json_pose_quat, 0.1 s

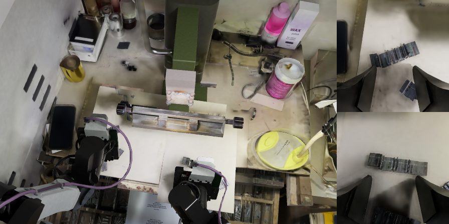R 236 -119 21, 90 -3 -43, -3 -100 1, 71. L 318 168 20, 88 3 -48, 3 -100 0, 59. Camera 9 -44 901, 43 2 -90, 9 -100 2
{"right": {"position": [0.236, -0.119, 0.021], "rotation": [0.009, 0.845, -0.010, 0.534], "gripper": 0.071}, "left": {"position": [0.318, 0.168, 0.020], "rotation": [0.011, -0.859, -0.014, -0.511], "gripper": 0.059}}

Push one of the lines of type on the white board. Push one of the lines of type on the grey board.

{"right": {"position": [0.247, -0.120, 0.020], "rotation": [0.006, 0.848, 0.000, 0.530]}, "left": {"position": [0.335, 0.170, 0.019], "rotation": [-0.019, -0.856, 0.042, -0.515]}}
